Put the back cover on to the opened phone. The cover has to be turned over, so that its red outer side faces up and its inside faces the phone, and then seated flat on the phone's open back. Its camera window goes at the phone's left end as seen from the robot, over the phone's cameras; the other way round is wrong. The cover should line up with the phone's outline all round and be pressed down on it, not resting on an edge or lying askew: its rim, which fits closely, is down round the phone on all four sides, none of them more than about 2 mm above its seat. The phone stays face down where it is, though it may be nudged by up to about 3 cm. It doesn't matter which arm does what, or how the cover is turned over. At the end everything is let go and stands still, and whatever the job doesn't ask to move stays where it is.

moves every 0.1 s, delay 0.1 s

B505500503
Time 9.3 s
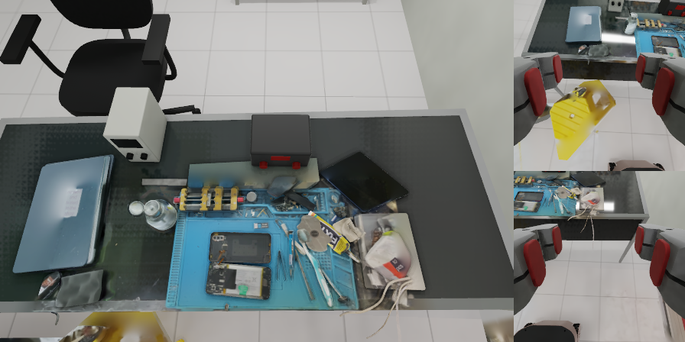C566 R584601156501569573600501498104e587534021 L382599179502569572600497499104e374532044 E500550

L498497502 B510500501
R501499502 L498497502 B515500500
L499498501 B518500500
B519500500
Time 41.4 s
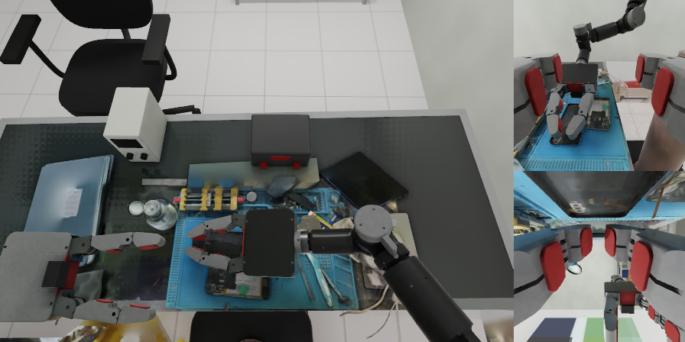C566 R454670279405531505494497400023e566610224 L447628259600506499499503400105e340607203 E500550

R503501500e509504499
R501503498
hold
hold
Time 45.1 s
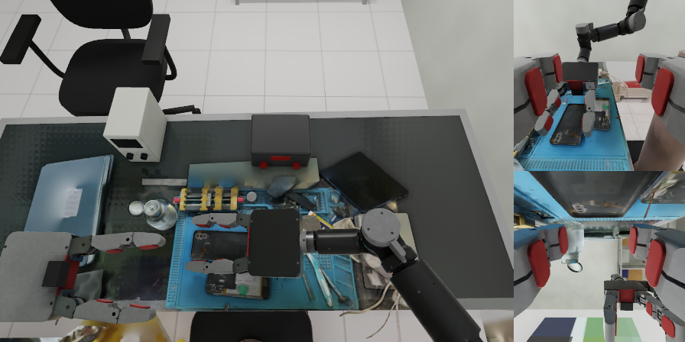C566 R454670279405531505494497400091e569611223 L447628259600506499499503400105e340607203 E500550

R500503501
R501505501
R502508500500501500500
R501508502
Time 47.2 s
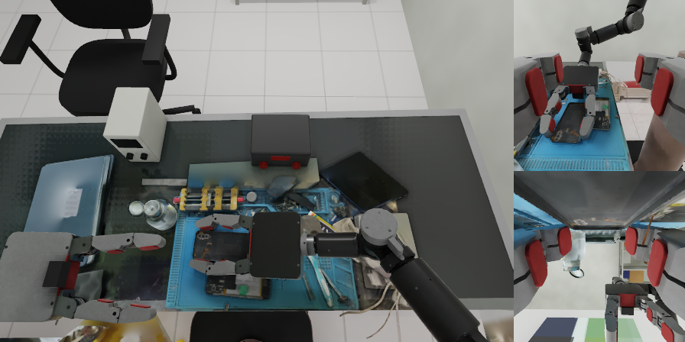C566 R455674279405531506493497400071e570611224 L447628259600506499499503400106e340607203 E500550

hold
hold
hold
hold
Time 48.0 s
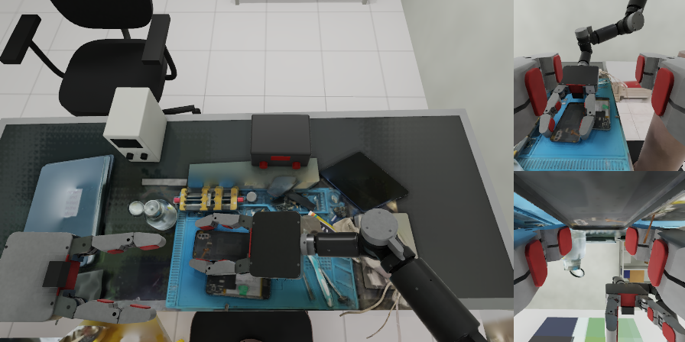C566 R455674279405531506492497400070e570611224 L447628259600506499499503400105e340607203 E500550

hold
hold
hold
hold
hold
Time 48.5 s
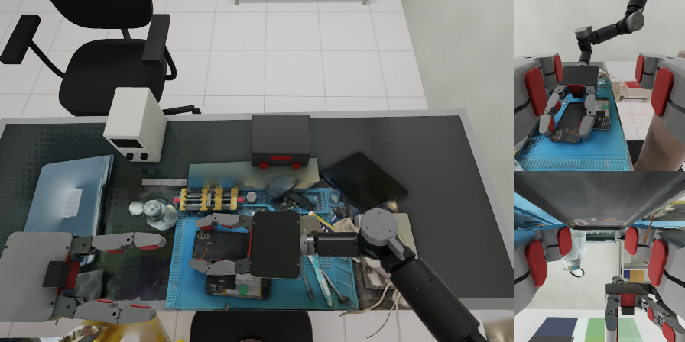C566 R455674279405531506492497400071e570611224 L447628259600506499499503400105e340607203 E500550

hold
hold
hold
hold
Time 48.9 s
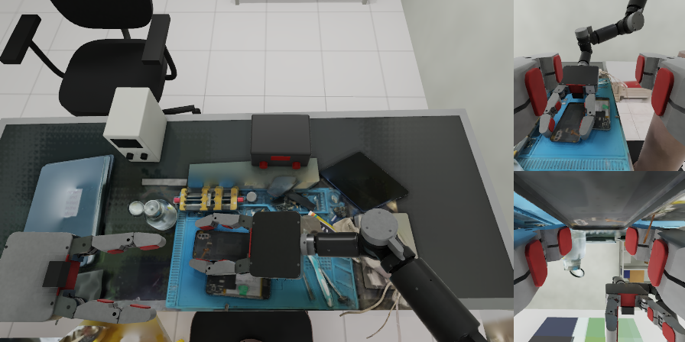C566 R455674279405531506492497400071e570611224 L447628259600506499499503400105e340607203 E500550

hold
hold
hold
hold
hold
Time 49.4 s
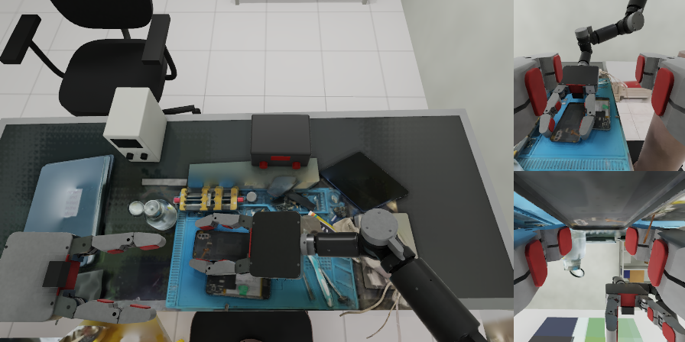C566 R455674279405531506492497400071e570611224 L447628259600506499499503400105e340607203 E500550

hold
hold
hold
hold
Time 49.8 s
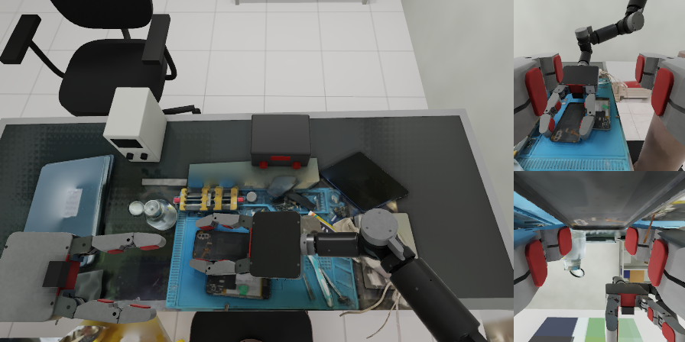C566 R455674279405531506492497400071e570611224 L447628259600506499499503400106e340607203 E500550

hold
hold
hold
hold
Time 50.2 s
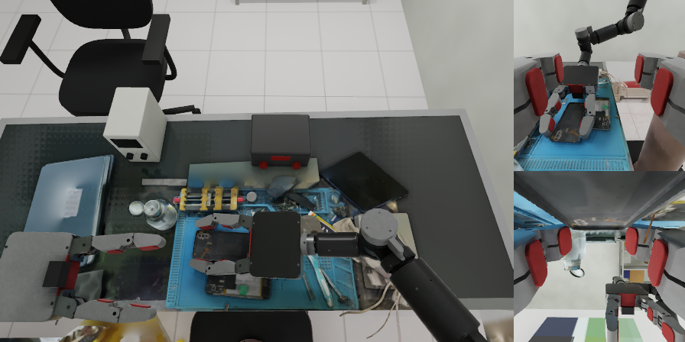C566 R455674279405531506492497400071e570611224 L447628259600506499499503400105e340607203 E500550

hold
hold
hold
hold
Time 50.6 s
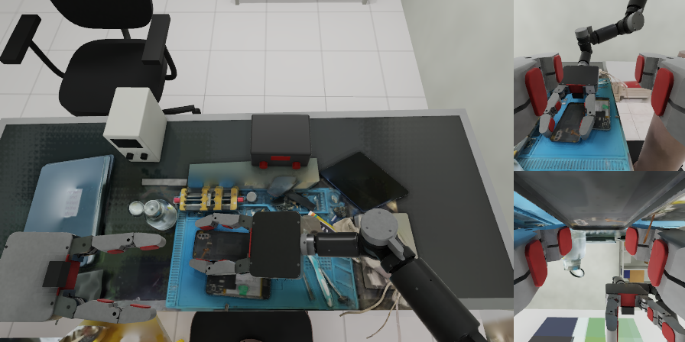C566 R455674279405531506492497400071e570611224 L447628259600506499499503400105e340607203 E500550

hold
hold
hold
hold
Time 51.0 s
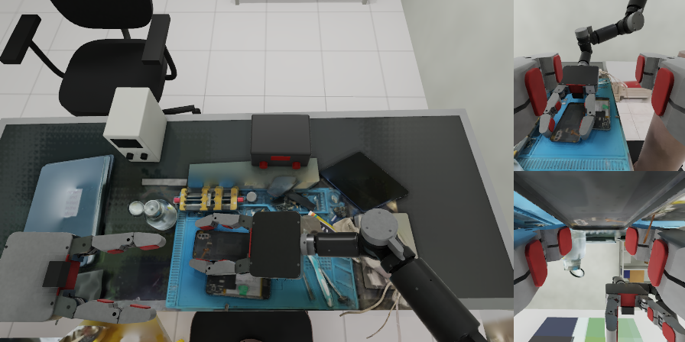C566 R455674279405531506492497400071e570611224 L447628259600506499499503400105e340607203 E500550

hold
hold
hold
hold
hold
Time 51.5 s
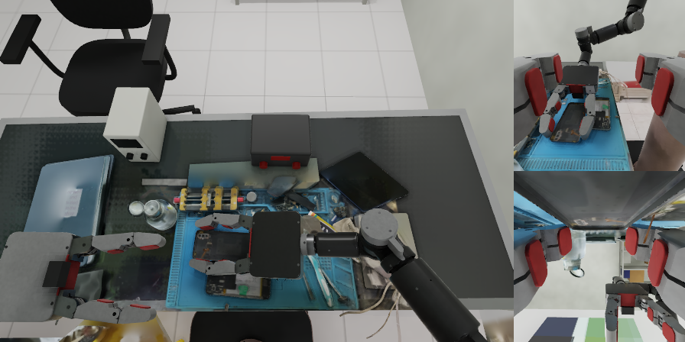C566 R455674279405531506492497400071e570611224 L447628259600506499499503400105e340607203 E500550

hold
hold
hold
hold
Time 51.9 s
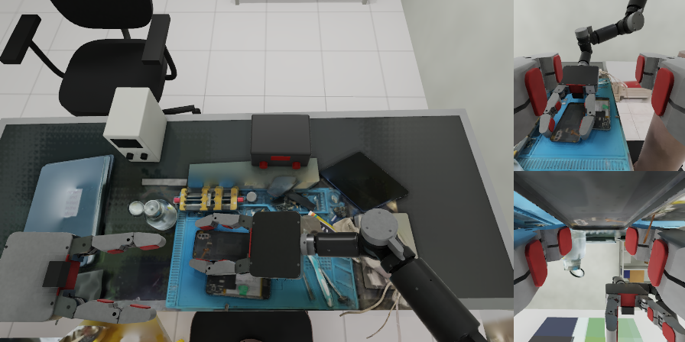C566 R455674279405531506492497400071e570611224 L447628259600506499499503400105e340607203 E500550

hold
hold
hold
hold
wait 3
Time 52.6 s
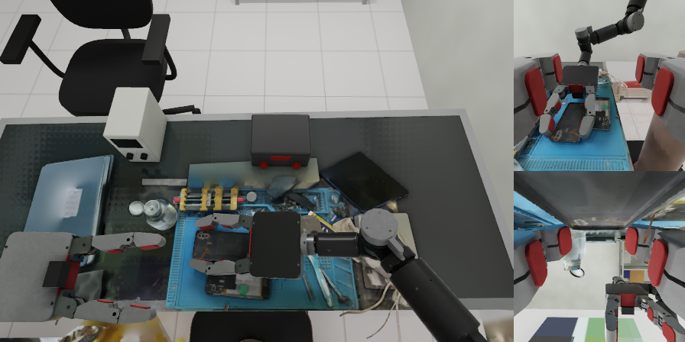C566 R455674279405531506492497400071e570611224 L447628259600506499499503400105e340607203 E500550

hold
hold
hold
hold
hold
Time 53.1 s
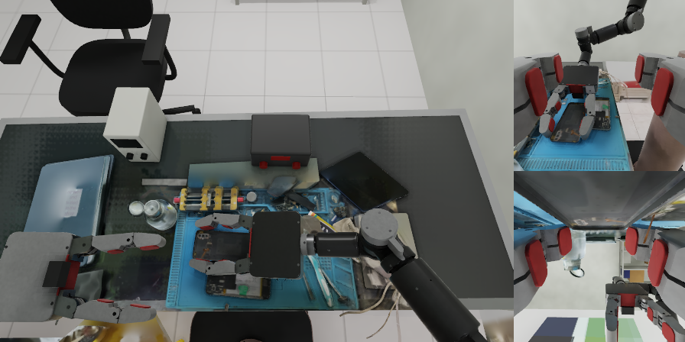C566 R455674279405531506492497400071e570611224 L447628259600506499499503400105e340607203 E500550

hold
hold
hold
hold
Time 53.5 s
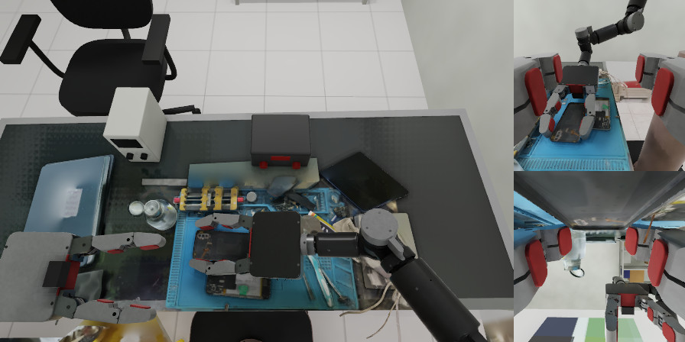C566 R455674279405531506492497400071e570611224 L447628259600506499499503400105e340607203 E500550

hold
hold
hold
R500492500
R500483499
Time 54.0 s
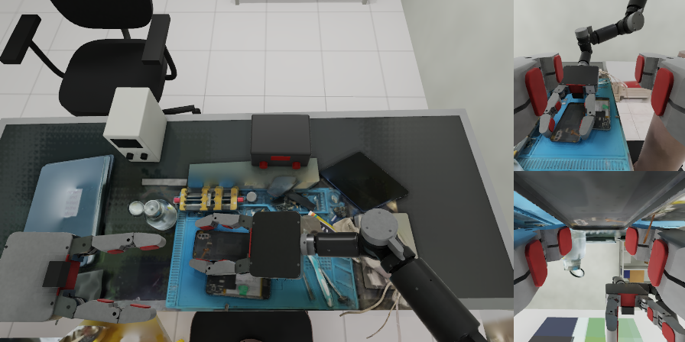C566 R455672280405531507492496400071e570612222 L447628259600506499499503400105e340607203 E500550

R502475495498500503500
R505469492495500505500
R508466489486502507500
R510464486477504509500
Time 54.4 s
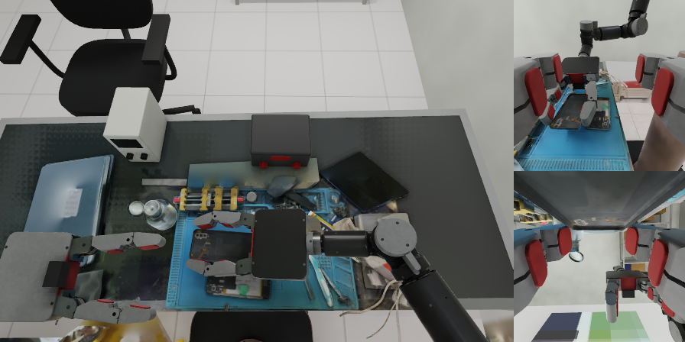C566 R457659276403525504492485401068e572617216 L447628259600506499499503400105e340607203 E500550

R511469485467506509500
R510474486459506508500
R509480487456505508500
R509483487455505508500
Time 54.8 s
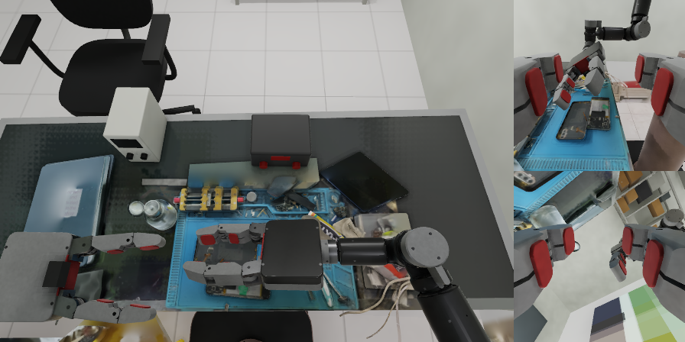C566 R461647270401513502490431428070e574620210 L447628259600506499499503400106e340607203 E500550

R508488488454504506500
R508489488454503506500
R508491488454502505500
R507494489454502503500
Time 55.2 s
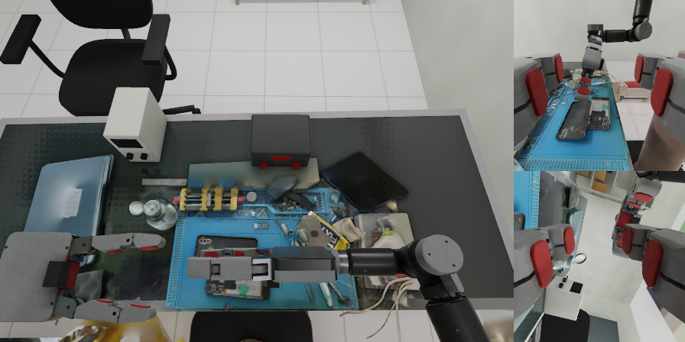C566 R464642264400504501496400493070e576621206 L447628259600506499499503400106e340607203 E500550

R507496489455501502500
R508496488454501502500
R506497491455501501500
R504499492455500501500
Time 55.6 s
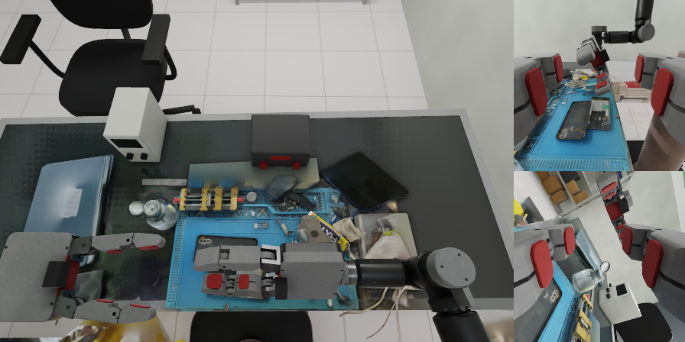C566 R467640259400501501500421561070e577623201 L447628259600506499499503400105e340607203 E500550

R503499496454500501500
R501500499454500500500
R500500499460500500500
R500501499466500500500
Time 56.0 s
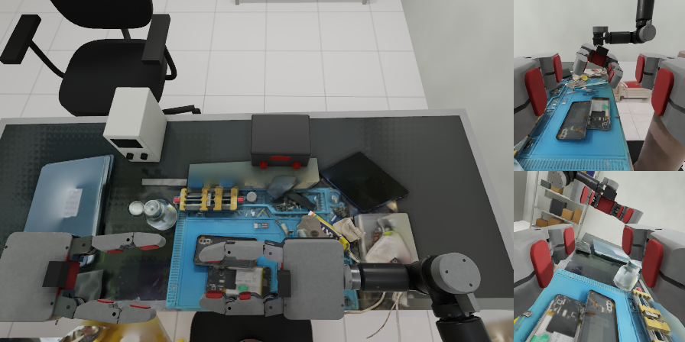C566 R468639258400500502501478597070e577623200 L447628259600506499499503400105e340607203 E500550

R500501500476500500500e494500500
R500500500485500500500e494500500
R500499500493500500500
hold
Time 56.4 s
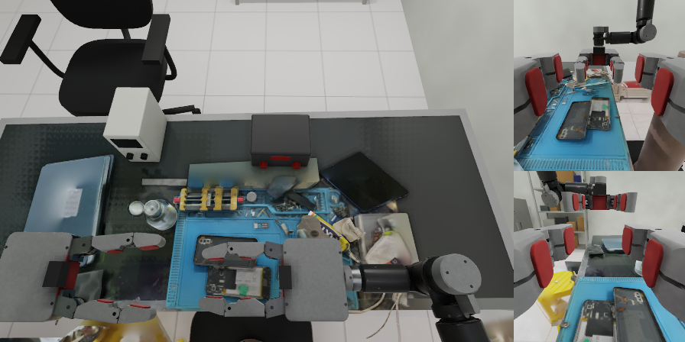C566 R468640258400501501501504600070e576623199 L447628259600506499499503400106e340607203 E500550

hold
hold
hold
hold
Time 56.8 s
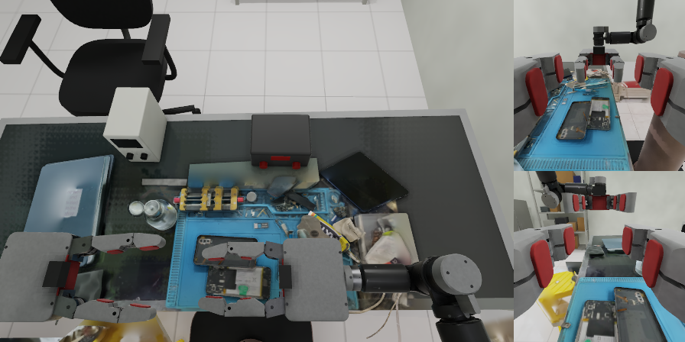C566 R468640258400501501501504600070e576623199 L447628259600506499499503400106e340607203 E500550

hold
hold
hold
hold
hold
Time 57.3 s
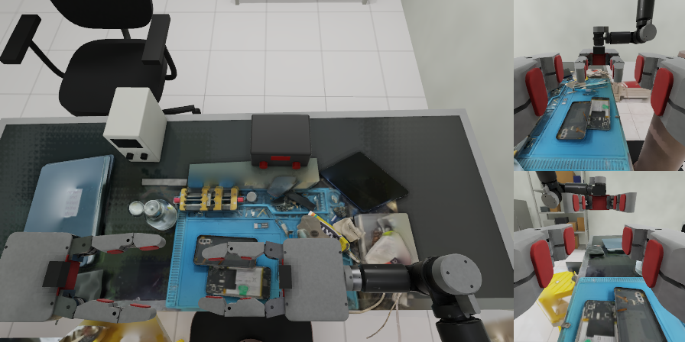C566 R468640258400501501501504600070e576623199 L447628259600506499499503400106e340607203 E500550

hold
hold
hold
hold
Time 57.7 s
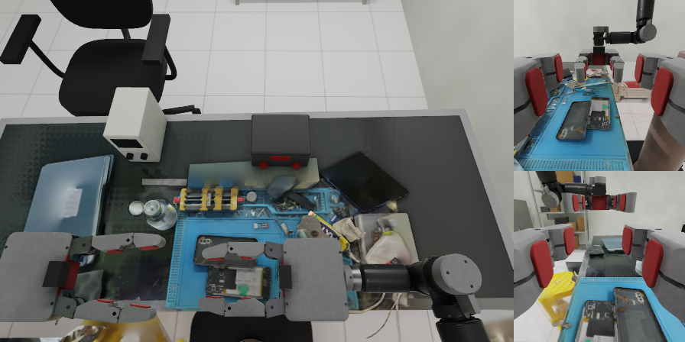C566 R468640258400501501501504600070e576623199 L447628259600506499499503400106e340607203 E500550

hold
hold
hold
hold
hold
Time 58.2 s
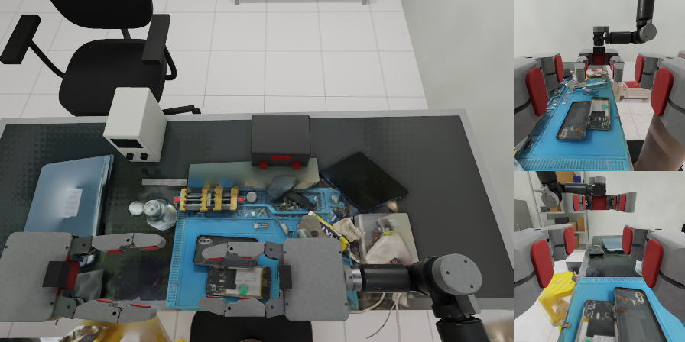C566 R468640258400501501501504600070e576623199 L447628259600506499499503400106e340607203 E500550

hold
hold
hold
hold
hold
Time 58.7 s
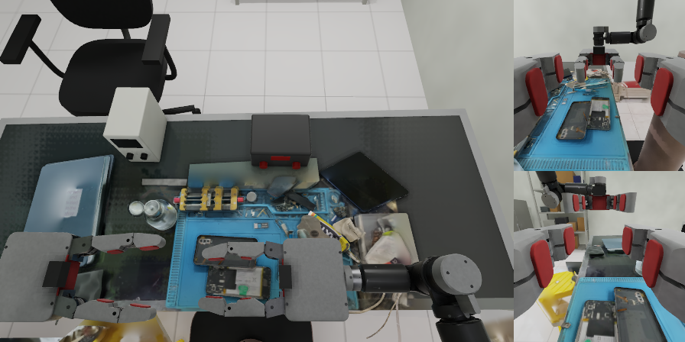C566 R468640258400501501501504600070e576623199 L447628259600506499499503400106e340607203 E500550

hold
hold
hold
hold
